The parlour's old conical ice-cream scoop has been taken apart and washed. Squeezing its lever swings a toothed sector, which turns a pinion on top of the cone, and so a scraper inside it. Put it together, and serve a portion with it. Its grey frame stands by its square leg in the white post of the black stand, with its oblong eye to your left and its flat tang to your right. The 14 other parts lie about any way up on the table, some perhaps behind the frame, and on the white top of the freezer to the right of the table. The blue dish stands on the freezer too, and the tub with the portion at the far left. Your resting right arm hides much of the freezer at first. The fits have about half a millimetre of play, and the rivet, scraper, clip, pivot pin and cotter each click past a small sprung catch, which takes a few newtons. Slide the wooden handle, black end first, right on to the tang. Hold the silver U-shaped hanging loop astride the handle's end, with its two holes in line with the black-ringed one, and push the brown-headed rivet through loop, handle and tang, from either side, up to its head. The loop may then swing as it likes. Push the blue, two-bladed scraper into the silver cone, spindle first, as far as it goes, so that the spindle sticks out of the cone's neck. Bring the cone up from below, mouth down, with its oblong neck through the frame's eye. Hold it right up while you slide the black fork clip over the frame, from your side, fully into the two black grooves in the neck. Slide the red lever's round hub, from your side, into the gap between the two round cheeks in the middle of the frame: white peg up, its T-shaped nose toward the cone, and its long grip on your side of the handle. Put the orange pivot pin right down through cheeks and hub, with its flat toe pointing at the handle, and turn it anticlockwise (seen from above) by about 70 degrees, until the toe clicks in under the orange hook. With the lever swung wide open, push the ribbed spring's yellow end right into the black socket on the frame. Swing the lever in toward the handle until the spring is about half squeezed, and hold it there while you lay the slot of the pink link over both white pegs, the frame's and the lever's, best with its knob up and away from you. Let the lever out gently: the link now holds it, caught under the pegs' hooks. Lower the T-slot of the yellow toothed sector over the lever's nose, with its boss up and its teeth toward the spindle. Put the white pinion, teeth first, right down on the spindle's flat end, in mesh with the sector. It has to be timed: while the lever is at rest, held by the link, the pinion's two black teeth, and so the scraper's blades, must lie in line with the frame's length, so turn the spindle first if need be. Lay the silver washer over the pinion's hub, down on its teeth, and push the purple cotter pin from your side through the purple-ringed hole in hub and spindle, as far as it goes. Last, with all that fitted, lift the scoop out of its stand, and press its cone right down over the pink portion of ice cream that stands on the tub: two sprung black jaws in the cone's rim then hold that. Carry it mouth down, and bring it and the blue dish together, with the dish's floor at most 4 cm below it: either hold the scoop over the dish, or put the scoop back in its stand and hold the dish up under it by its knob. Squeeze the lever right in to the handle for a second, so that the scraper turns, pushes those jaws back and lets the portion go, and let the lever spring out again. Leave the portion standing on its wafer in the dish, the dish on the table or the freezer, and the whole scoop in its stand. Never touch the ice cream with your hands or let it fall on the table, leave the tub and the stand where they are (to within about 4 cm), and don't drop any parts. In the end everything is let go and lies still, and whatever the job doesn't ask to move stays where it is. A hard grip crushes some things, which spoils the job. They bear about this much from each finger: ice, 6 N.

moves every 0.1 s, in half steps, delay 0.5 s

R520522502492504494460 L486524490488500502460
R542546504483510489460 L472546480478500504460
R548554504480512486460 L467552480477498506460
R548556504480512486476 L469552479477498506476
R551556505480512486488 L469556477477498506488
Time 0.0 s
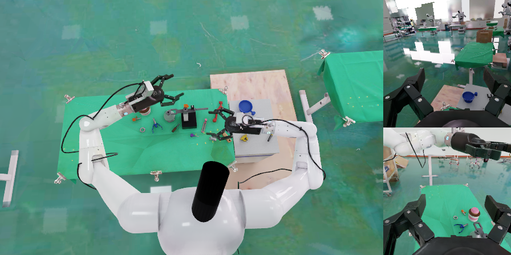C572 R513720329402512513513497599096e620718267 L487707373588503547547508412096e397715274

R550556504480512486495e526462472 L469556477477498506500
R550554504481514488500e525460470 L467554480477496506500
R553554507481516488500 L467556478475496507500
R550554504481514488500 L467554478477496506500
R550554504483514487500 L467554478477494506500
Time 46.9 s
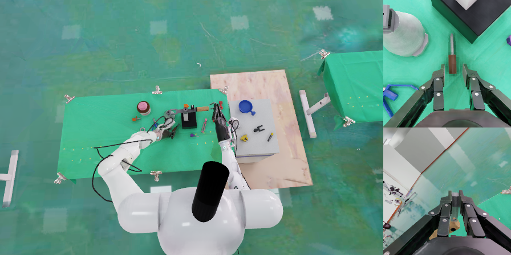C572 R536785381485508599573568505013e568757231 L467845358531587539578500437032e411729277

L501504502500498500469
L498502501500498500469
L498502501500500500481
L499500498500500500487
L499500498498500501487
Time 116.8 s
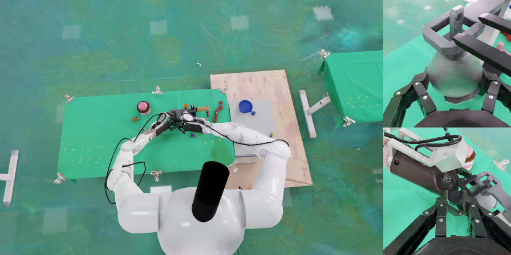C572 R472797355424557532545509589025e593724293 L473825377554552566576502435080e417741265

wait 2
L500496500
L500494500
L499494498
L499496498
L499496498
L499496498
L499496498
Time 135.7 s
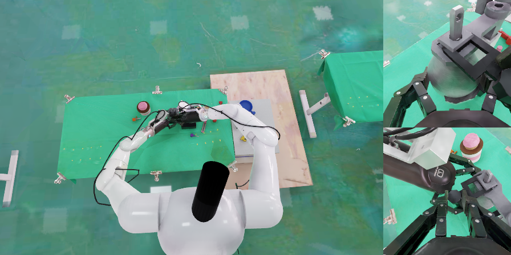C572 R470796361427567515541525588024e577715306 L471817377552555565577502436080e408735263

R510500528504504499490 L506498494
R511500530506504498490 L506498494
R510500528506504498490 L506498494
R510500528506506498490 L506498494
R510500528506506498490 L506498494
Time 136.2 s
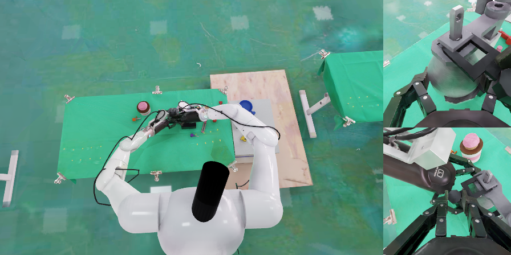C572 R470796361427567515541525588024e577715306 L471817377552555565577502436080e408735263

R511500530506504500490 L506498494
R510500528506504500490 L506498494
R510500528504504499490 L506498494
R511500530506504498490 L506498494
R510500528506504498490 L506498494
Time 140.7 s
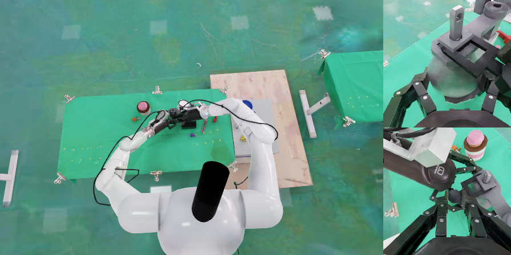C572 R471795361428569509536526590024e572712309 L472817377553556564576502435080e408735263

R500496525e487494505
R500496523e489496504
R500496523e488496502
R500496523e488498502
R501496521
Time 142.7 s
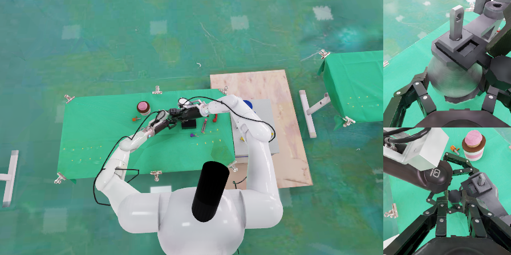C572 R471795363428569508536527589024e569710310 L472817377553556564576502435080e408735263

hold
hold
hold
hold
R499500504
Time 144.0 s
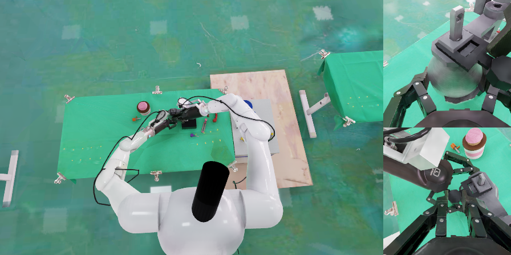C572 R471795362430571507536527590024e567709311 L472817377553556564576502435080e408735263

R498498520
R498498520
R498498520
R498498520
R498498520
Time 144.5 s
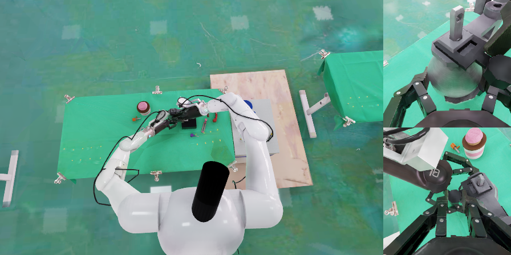C572 R471795363429570507536527590024e566708311 L472817377553556564576502435080e408735263

R498498520
R498498520
R498498520
R498498520
R498498520
R498498520
R499498515
R499498509502502499490
R500498506
R501498502
R502498499
R503498497
hold
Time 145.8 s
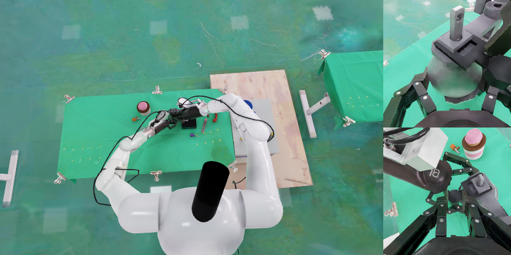C572 R471795363429570508536527589024e567709311 L472817377553556564576502435080e408735263

Re496496501
Re492496503
hold
hold
hold
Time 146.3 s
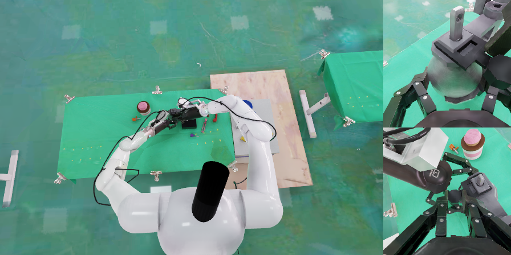C572 R472795363429570509537526589024e569709310 L472817376553555564576502435080e408735263

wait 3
R499500504
R500500511
R498498511
R496498514
R497500516
R496500518
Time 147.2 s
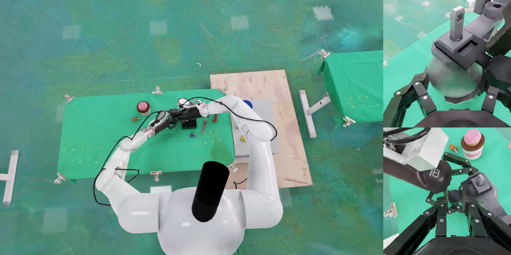C572 R472795363429570509537526589024e569709311 L472817376553555564576502435080e408735263

R495500523504504501490
R497500522504504501490e504500499
R498498520506504500490
R498498520
R500498519
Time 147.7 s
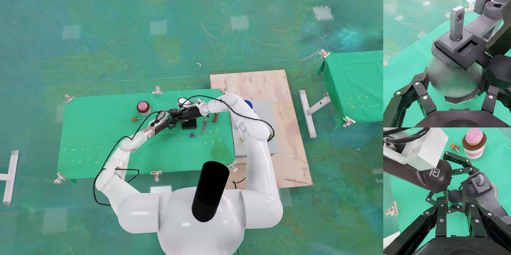C572 R471795363429570507535527590024e566708311 L472817376553556564576502435080e408735263

R500498519
R500498519
R500498519
R500498519
R500498519
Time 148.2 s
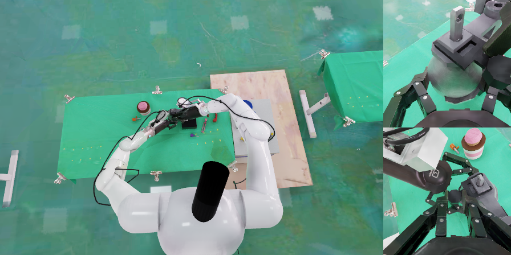C572 R471796363430570508536526589024e567708311 L472817376553556564576502435080e408735263

R500498519
R500498519
R500498519
R498498520e490500501
R501500508502500499490e498500501
R501500497500500500490
R499500498500500500514
R501500502502500499507
hold
R492494507
R489490510 L499504498
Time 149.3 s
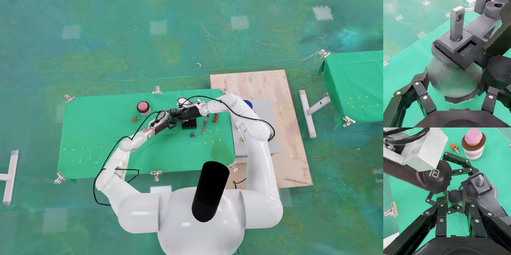C572 R471795363430571508536527589024e567708311 L472817376553556564576502435080e408735263

R489488510 L499504498
R490488508508500504500 L499504498
R493492505511498502500 L499504498
R497496503511498502500 L499506496
R496498501511498500500 L501506496
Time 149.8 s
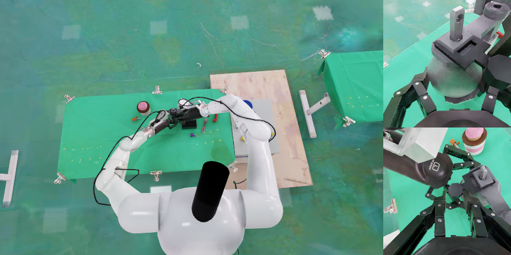C572 R473797362431572507536526589031e569709311 L472816377553555564576502435080e408735263

R498498501517498500500 L501506496
R498498501523496500500 L499504498
R501500502523498498500
R501502502521498499500
R504502505513498500500
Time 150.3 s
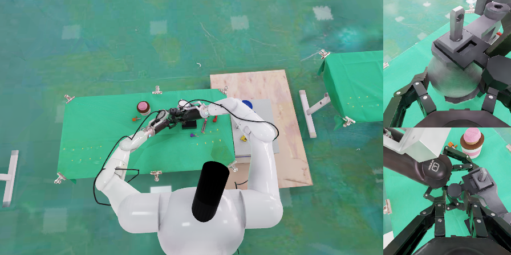C572 R473797362430571512535519592031e574710309 L472816377553555564576502435080e408735263

R505504507
R501500510
R500498511
R498498511
R498498513
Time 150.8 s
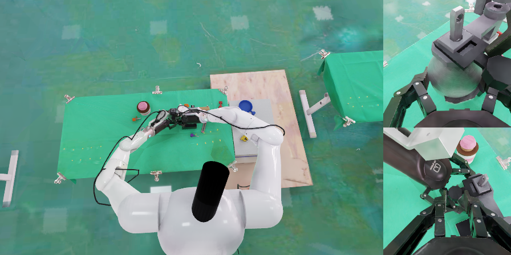C572 R472797362430568522533504594031e582711306 L472817377553555564576502435080e408735263

R498498513
R498498511
R497496510
R498496513
R500496513
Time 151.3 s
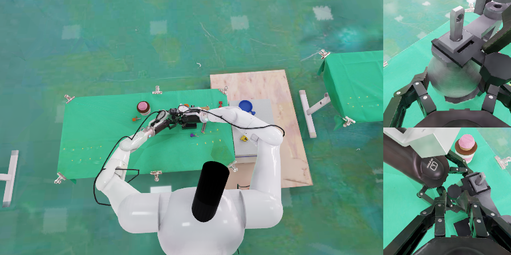C572 R473798364431569522533503594030e581712306 L472817377553555564576502435080e408735263

R500496511
R500496511
R500496511
R500496511
R500496511
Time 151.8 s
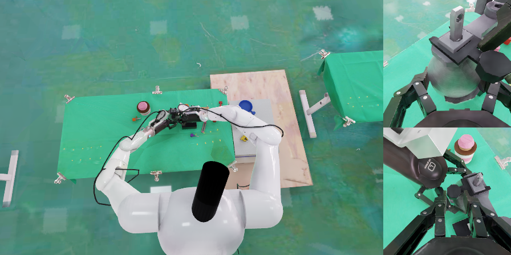C572 R472798365431569521533504594030e580712307 L472817377553555564576502435080e408735263

R500496511
R500496511
R500496511
R500496511
R500496511
R500496511
R500496511
R503500501
R506502492500500500500
R510496492 L500502500
R513490495 L500506500
R518486498 L500508500
R519484500 L500508500
R517488500 L499508498
R513490502 L501508497
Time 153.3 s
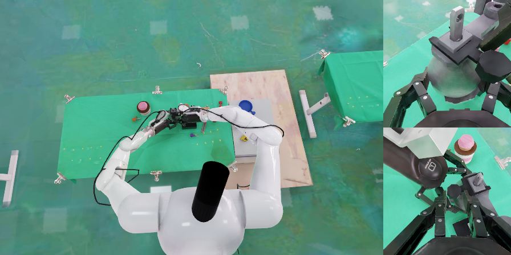C572 R473798363430569521533504594030e582712306 L472817377553555564576502435080e408735263

R508492499 L501506497
R508492499 L501506497
R511490500 L501506497
R511490500 L501506497
R507494502 L501504497498500501514
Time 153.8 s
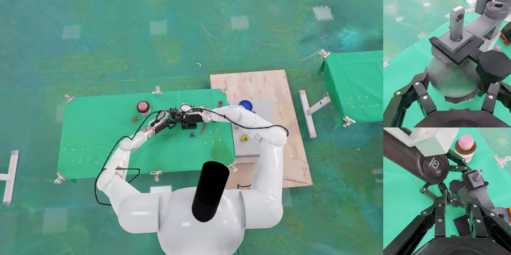C572 R476795363430569521533504594030e585710306 L472817377553555564576502435080e409736263

R505500502 L501502497498500501514
L499500498501502502512
L489498506
L489502504
L492502503
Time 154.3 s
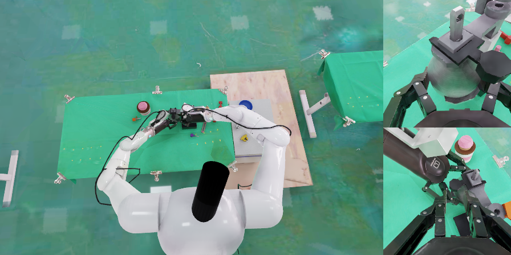C572 R478793362430569521533504594030e587709305 L472818377553555564576502436080e409736263

L494500502
L496500501
hold
hold
hold
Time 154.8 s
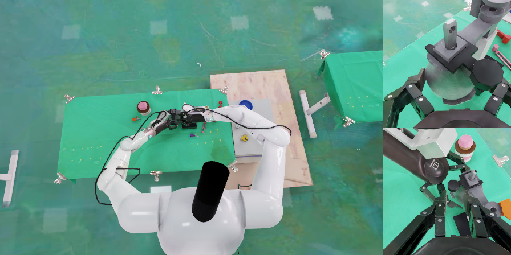C572 R478793362430569521533504594030e588709305 L473818376554555564575502434093e409736263

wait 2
R518518485494508500500 L495498498
R538536470487516498500 L492494494
R551548463486516496500 L491492493
R555544474487516494500 L492492488
R560542485487518494500 L490490484
R562542489489518493500 L490490482
R564540494488520491500 L487490481
R563540499490518491500 L484488480
R563536505492518490500 L484486478
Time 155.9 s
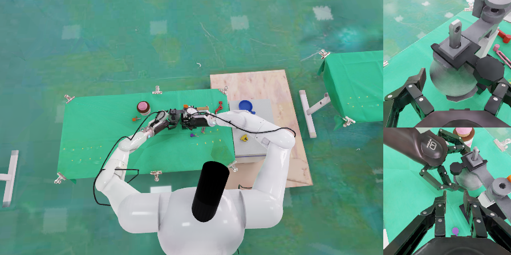C572 R487800356434572522544513589030e594709302 L471816376553555564576502435093e407735262

R565536509492520490500 L491492486
R563536511492518490500 L498498494
R564536513492518490500
R564536518492520490500
R562536520494520489500
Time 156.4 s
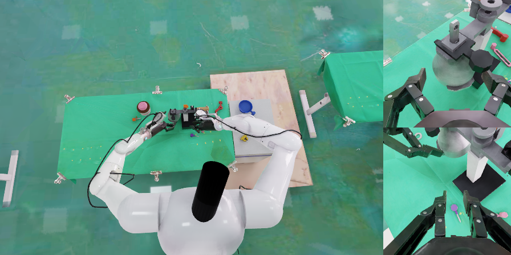C572 R503810356444579525561518577030e599708299 L467813371553555564576503435093e403732259

R560534521496520489500
R557534524496520489500
R555534529496522489500e488516502
R547530526497520491500e486518503
R542530528497520492500
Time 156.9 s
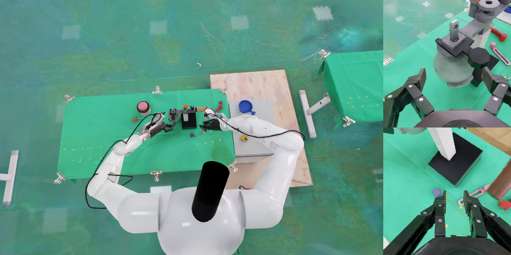C572 R519819360456585529576518563030e600707298 L467812371553555564576503435093e401732257

R545532537499526492500
R534528530499520492500
R528530532499520492500
R531532540502528493500
R519526529502518495500
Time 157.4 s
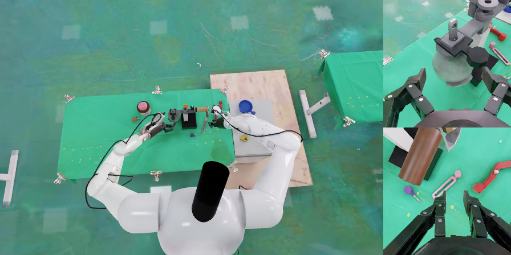C572 R534827367470589533588513545030e597710299 L467813371553555564576502435093e401732257

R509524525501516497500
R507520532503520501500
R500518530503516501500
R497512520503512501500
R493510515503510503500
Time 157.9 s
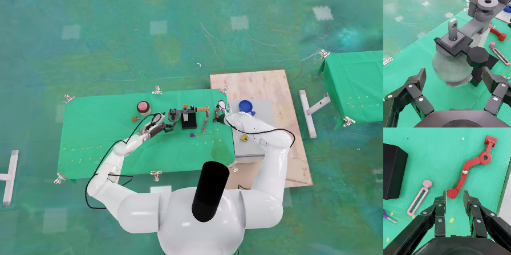C572 R543834377484591539597507525030e590713302 L467813371553555564576502435093e401732257

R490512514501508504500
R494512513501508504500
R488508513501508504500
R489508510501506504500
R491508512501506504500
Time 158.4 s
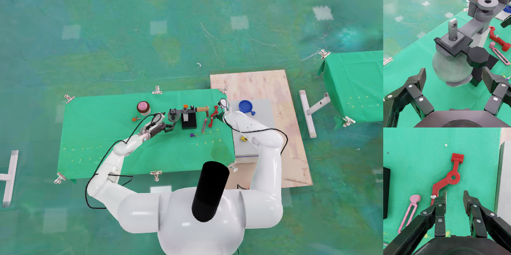C572 R546838384489590543599507510030e583717303 L467813371553555564576502435093e401732257

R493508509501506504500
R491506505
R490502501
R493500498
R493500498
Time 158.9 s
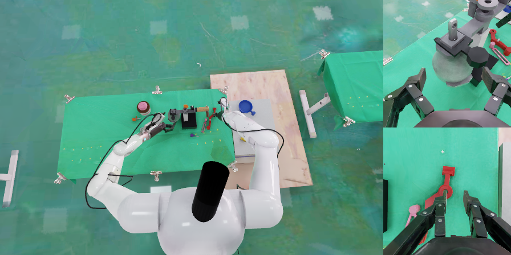C572 R546840387491589544600509503030e580719303 L467813371553555564576502435093e401732257

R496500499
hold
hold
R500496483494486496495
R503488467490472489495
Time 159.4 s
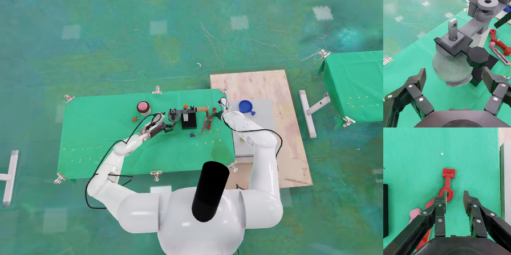C572 R545841388490589545599510502030e579719303 L467813371553555564576502435093e401732257

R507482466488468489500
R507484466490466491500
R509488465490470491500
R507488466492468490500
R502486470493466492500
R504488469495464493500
